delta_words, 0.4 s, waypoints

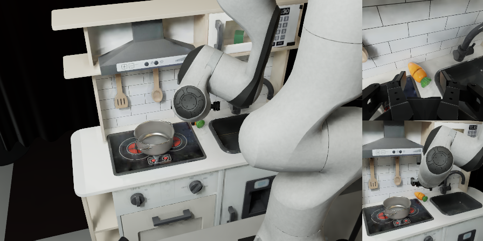R 44 619 904, 9 58 81, 100 -2 -9, 54. Camera 738, 0 60 80, 100 1 0

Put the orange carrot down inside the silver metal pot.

R left 7 down 51 away 30 tipnear 3 ccw 16 tipleft 1 close 1
